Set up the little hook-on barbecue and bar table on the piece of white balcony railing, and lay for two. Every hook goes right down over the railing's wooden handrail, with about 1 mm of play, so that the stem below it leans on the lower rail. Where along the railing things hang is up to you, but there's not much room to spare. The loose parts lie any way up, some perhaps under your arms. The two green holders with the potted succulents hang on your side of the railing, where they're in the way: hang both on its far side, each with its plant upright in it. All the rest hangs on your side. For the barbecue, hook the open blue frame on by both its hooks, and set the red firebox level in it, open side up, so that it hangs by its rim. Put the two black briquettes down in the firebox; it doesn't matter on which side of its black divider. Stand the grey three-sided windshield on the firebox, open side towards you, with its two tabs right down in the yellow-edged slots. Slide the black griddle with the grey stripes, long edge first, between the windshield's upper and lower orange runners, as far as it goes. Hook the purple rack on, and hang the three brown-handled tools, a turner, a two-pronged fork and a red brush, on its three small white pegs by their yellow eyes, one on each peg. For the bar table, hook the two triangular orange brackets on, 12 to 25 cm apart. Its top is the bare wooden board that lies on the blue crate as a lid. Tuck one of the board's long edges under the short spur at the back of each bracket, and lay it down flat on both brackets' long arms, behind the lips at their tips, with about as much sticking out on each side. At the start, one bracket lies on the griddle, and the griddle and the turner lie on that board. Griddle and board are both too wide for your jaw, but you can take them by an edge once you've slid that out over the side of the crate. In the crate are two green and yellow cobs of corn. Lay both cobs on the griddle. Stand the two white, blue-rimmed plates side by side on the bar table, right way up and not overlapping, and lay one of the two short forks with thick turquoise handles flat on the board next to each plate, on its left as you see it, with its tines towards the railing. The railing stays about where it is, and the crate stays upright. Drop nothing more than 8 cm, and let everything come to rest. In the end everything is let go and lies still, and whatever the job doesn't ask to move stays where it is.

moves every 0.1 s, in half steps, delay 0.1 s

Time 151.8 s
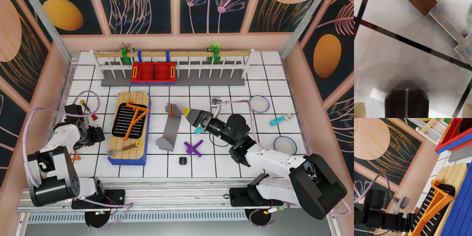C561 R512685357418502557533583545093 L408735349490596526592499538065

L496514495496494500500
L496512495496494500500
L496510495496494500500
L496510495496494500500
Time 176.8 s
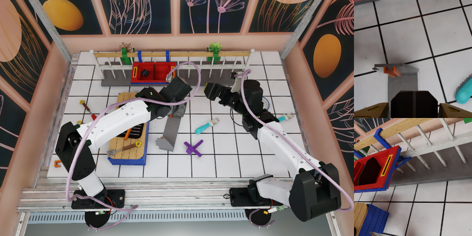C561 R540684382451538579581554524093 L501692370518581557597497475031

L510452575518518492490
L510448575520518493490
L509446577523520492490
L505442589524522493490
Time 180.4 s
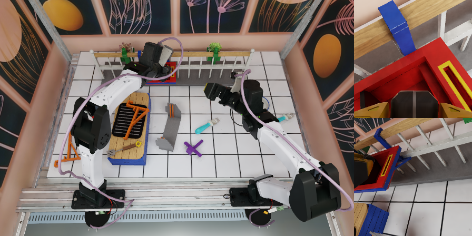C561 R540684382451538579581554524093 L487695419525567570588515454031

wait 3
L500506500
L500512500497500501490
L500518500
L499520502495498502490
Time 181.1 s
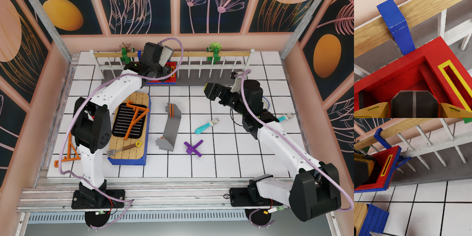C561 R540684382451538579581554524093 L487696419524568569588515454031

L497520501
L497516501
L498506499
hold
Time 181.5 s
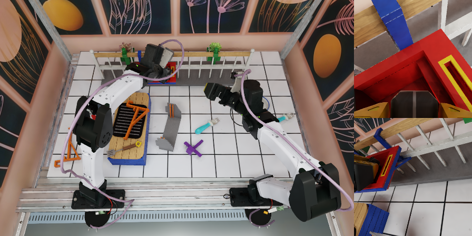C561 R540684382451538579581554524093 L487699419524569568587515454031

hold
hold
L498502499499500502514
L498502499499500502511
L498502499499500502507
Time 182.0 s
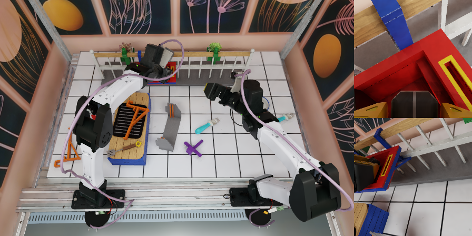C561 R540684382451538579581554524093 L487699419524569568587515454033

hold
hold
hold
hold
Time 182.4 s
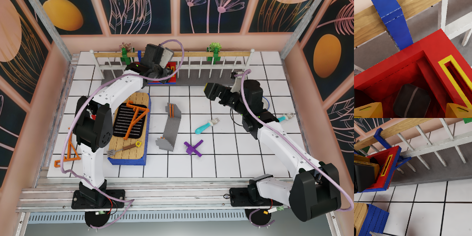C561 R540684382452538579581554523093 L487699419524569568587515454041

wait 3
R512502499497502494500 L496490491
R523506499495504488500 L492480485
R538506500492508482500 L491466475
R549504501491508475500 L490452468
R553494503491508475500 L489438458
R554488506494508477500 L487420452
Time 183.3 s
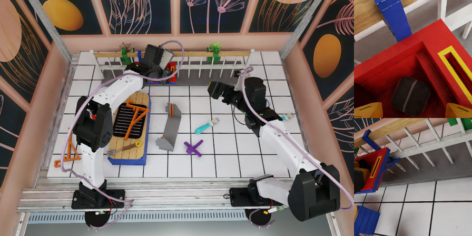C561 R544684383456541579583552520093 L487700418523571566587515454041

R537496499494506481500 L486412442504502500500
R521508495494502486500 L490412438504504502500
R509514491493500487500 L494420426500510509506
R506510492496500491500 L493428419497514514506
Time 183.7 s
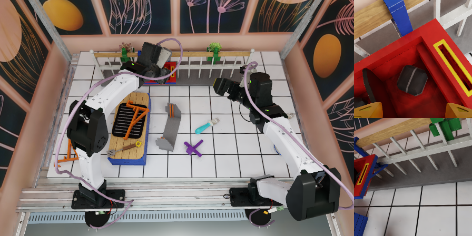C561 R550681385461545581587546516093 L485693412523572566587515453042

R505506496498500492500 L496430410495522522500
R505504496498500492500 L499424404494526524500
R505502496498500495500 L505428398492530528500
L507434395492532528500
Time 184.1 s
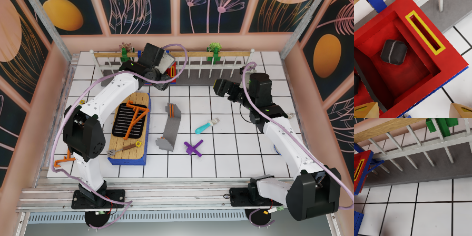C561 R551682384462547580588545515093 L486691403522578559580519444046

L508448391491534529500
L507462390488534530500
R500496500 L508470396488534530500
R500494500 L509476398487534532500
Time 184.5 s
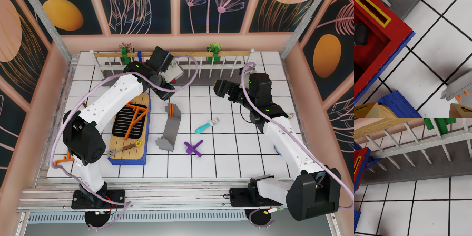C561 R551683384463548579589543515093 L491689389520585548566525429046

R500494500 L508482400487534532500
R499496502 L507490402487534532500
R500496500 L498492428491524525500
L495498429489524526500
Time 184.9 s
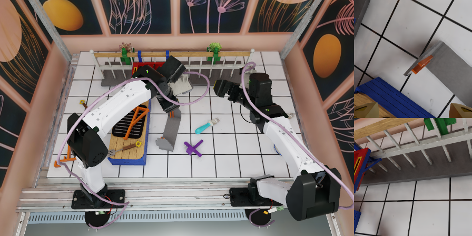C561 R551683384463548580589543515093 L496691373514592536545527415046

L497502426487524529500
L495500438490520527500
L499502425489524528500
L494506418487526532500
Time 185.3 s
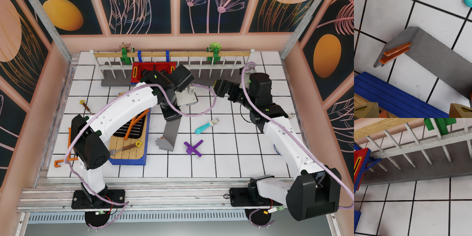C561 R551683384463548580589543515093 L498692365509595531534526409046

L489500435490520527500
L489504431488524530500
L485504426487526534500
L484512419484530539500
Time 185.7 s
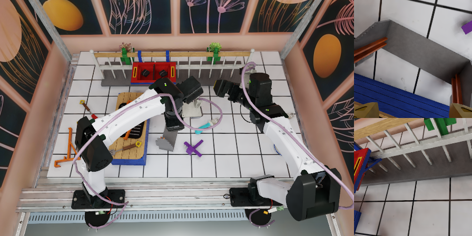C561 R551682384463548580589543515093 L501695354501597525518524405046

L484518412482534542500
L481528422482534542500
L478530436482532542500
L475518457487522534500
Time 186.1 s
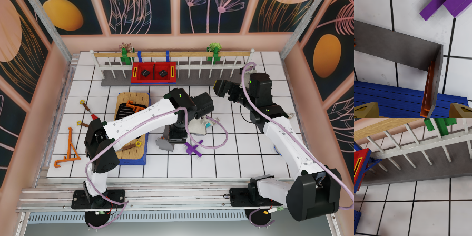C561 R551682384463548580589543515093 L503701343490598518498518402046

L471520469486520531500
L469516477487518529500
L470516479487516529500
L470514479488514527500
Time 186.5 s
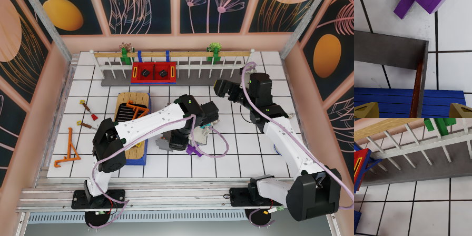C561 R551682384463548580589543515093 L503706339481597513487511401046

L470508484489510524500
L470498488491508520500
L468496492492506519500
L467498494492504519500
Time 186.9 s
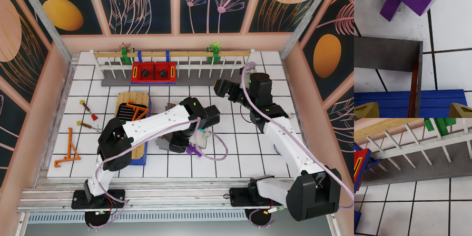C561 R551682384463548580589543515093 L502710339476596511483507402046

L466500495492504519500
L466500495492502519500
L467496494492502519500
L467492494493502517500
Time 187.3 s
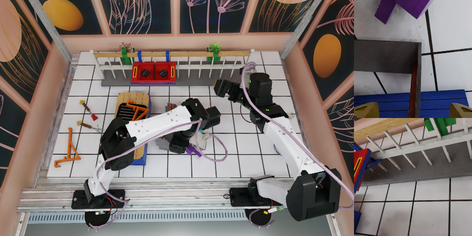C561 R551682384463548580589543515093 L502713339473596509481504402046

L467486494496502516500
L468484492497500514500
L468484492497500514500
L468484492495500513500
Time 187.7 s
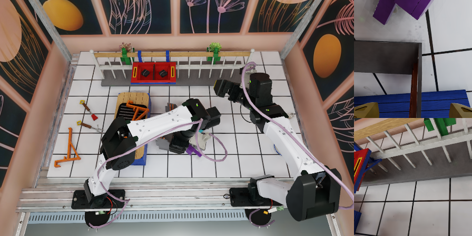C561 R551682384463548580589543515093 L502713339472596509480504402046

L471484491495500513500
L476486494496500512500
L482488495498500508500
L487492495497500505500
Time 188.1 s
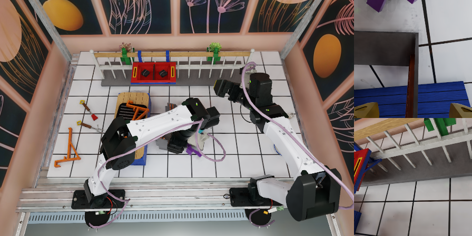C561 R551682384463548580589543515093 L500712339469595508480502402046

L488496493497500505500
L489496494
L490496493
L490496493
L490496493
L489496494
L489496494
L489496494
L490496493
L489496494
L489496494
L490496493
L489496494
L489496494
L489496494
L489510503500502500500
L487524511505502496500
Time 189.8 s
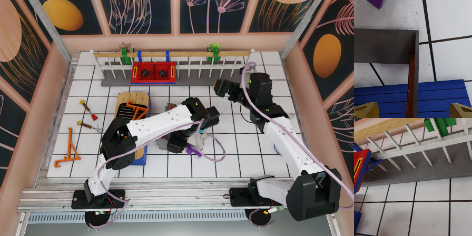C561 R551682384463548580589543515093 L499712339468594508480502402046

L484538512505502496500
L499536518508502489500
L523532526511502479500
L538530531514502474500
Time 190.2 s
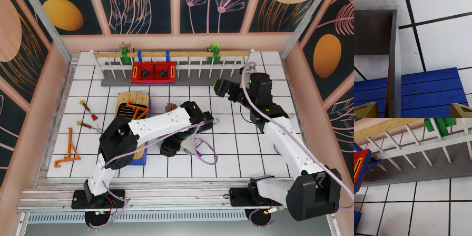C561 R551682384463548580589543515093 L491716336458591503480494402046

L545530535516500470500
L549528535519500469500
L547526532518500471500
L545524531517500473500
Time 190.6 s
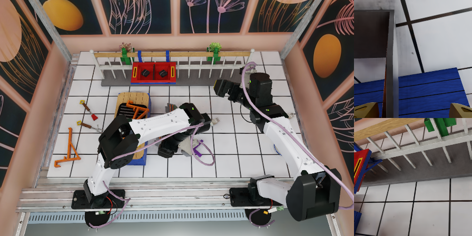C561 R551682384463548580589543515093 L489719336456590502480492402046

L541522529514500474500
L541520529514500474500
L542520527514500474500
L546518529515500472500
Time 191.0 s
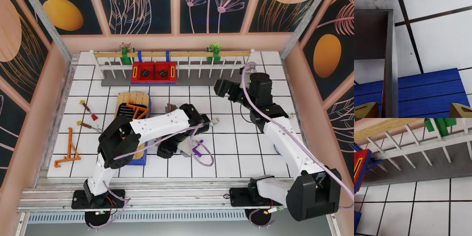C561 R551682384463548580589543515093 L488720336455589502480491402046

L548516528515500472500
L548516528516500470500
L550516529516500470500
L550516529516500470500
L550514529515498472500
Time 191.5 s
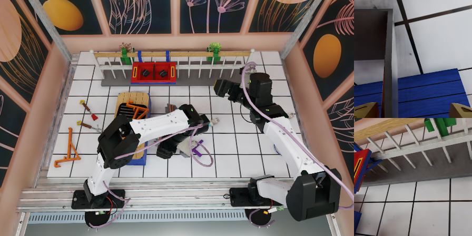C561 R551682384463548580589543515093 L487721336455589501479491403046

L547512527514498474500
L541514524512498477500
L535512519509500482500
L530512516508500486500
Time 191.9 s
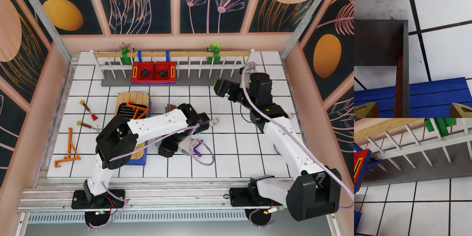C561 R551682384463548580589543515093 L490721338461592505479496402046

L523508512506500489500
L517506507504500493500
L510504503
L504502500
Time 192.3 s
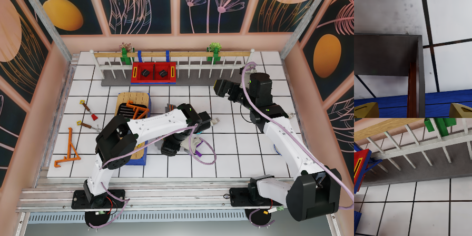C561 R551682384463548580589543515093 L493722340466594508479500402046

hold
hold
hold
L501500498500500500460
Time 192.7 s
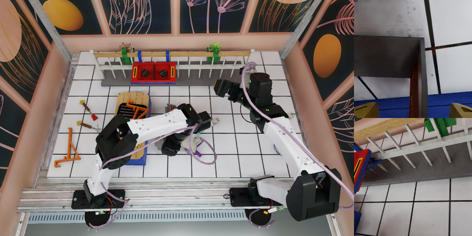C561 R551682384463548580589543515093 L493723340467594508479501402046

L501500498500500500460
L501500498500500500473
L500500500500500500495
hold
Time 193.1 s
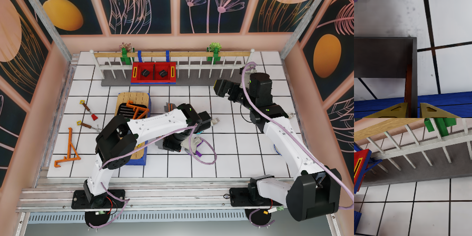C561 R551682384463548580589543515093 L493723340467594508479501402004

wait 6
L498482499
L495464497499500502497
L496442498501498503497
L496422500505498503497
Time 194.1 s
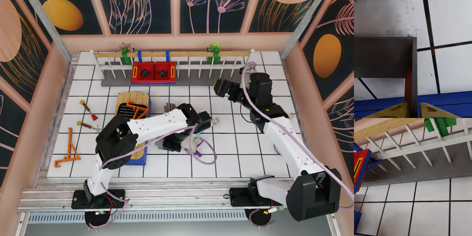C561 R551682384463548580589543515093 L494722340467594508479500402004

L502404501514496496497
L500394500522494493497
L503384499530488487497
L508380502537486481497
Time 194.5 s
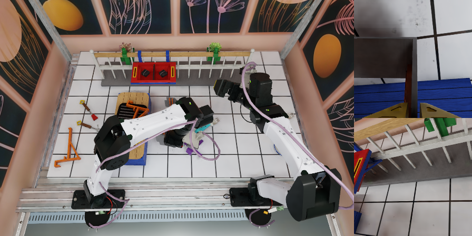C561 R551682384463548580589543515093 L496711340471595511481506402004

L506388501540480476497
L505398498541476474497
L503412495540472472497
L504420493539470469497
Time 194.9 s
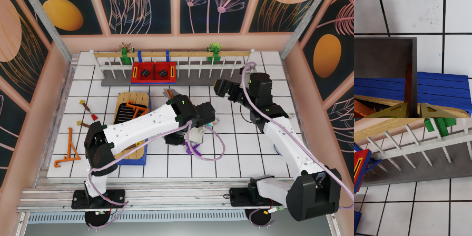C561 R551682384463548580589543515093 L499697338482595524491522403004

L503430499539468466497
L503438506538466463497
L508450518539466462497
L517456527538466459497
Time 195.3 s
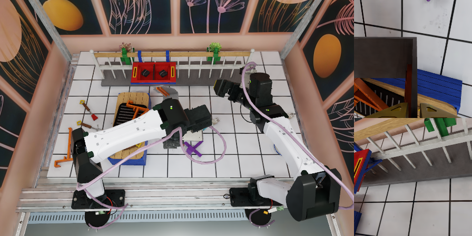C561 R551682384463548580589543515093 L498688335491594533505534406004

L521460541537464456497
L523460551536462454497
L522462561536460454497
L519462567536458454497
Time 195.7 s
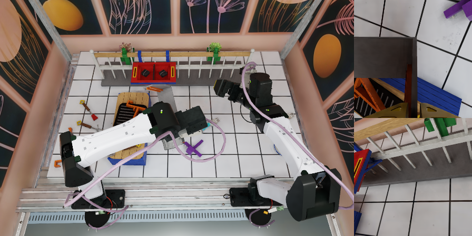C561 R551682384463548580589543515093 L499684337501590544526543413004

L518460573536456454497
L516456577536456454497
L520454577534456453497
L524454579534456453497
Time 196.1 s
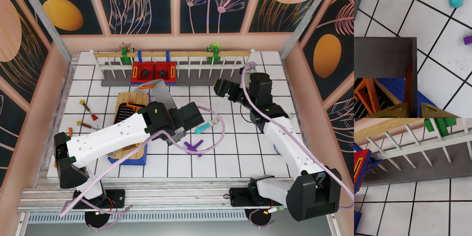C561 R551682384463548580589543515093 L500683344506584553548544424004

L528454583534456453497
L531454589535456455497
L537452597536458454497
L543450602536458454497
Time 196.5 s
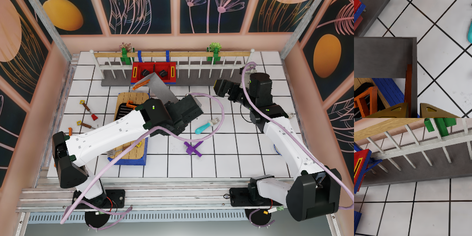C561 R551682384463548580589543515093 L501680351509579561565541437004

L545448610535458451497
L546444613535458451497
L538436620538460450497
L531432623539460448497
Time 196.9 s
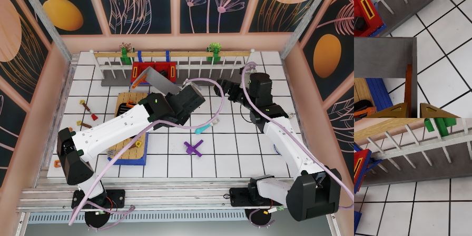C561 R551682384463548580589543515093 L504678362510571569581534453004

L522436628541460449497
L519440630540462451497
L517446611536468458497
L512450609536470463497
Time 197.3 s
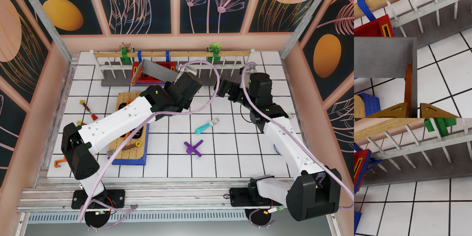C561 R551682384463548580589543515093 L505674378510561579593522472004

L506454612536472463497
L501456612537472465497
L493472614536472467497
L491486611534474471497
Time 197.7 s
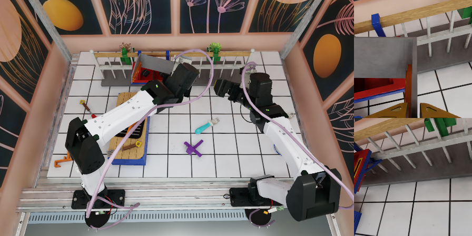C561 R551682384463548580589543515093 L504674389508555583597514482004

L488500607533476472497
L487514600528478477497
L489518587525482479497
L496510575524486481497
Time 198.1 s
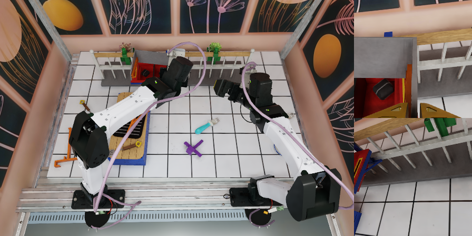C561 R551682384463548580589543515093 L500677403504547588600506493004

L499500561523488483497
L503498554522490485497
L505502546518492487497
L502508542517492489497
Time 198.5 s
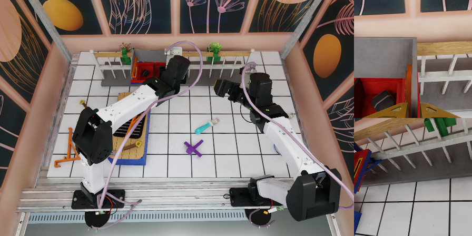C561 R551682384463548580589543515093 L499679409502543590600502496004

L500510538515492490497
L500510538514494491497
L501506537514494491497
L500504534514494491497
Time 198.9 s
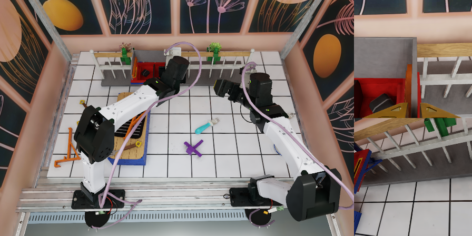C561 R551682384463548580589543515093 L498682411501542591600501498004

L499504531513494493497
L500502530513494493497
L501500528513494493497
L504500527513496493497
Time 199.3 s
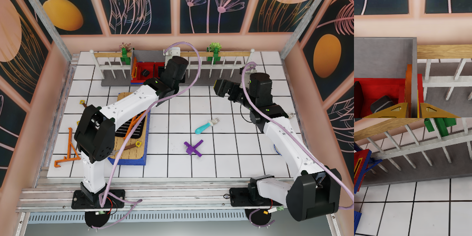C561 R551682384463548580589543515093 L497682412501541591600501499004

L502500526513496493497
L503500524512496495497
L503498524512496495497
L504494522512496495497
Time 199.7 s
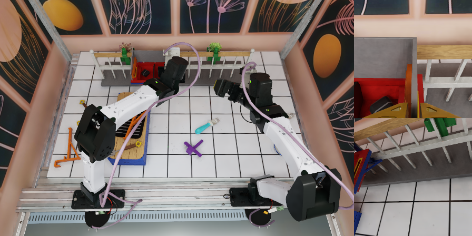C561 R551682384463548580589543515093 L497683413501541591600500499004

L502488517512496495497
L502482510509496496497
L499482506508496498497
L498486504505498498497
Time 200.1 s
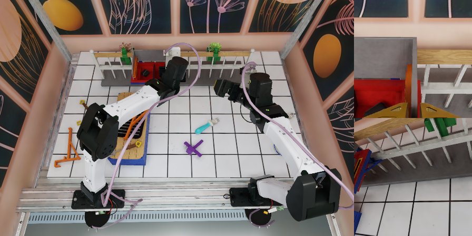C561 R551682384463548580589543515093 L498684415501538593600499500004

L499490502
L500496500
hold
hold
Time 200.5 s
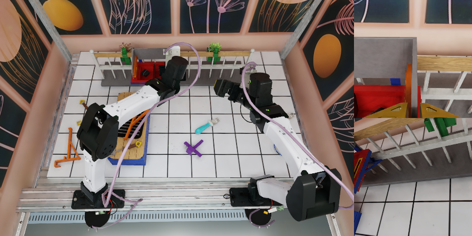C561 R551682384463548580589543515093 L498682415500536593600498501004

hold
L499504502
L497510505
L497510505
L496516507
L498522508
L500524509
L501522507
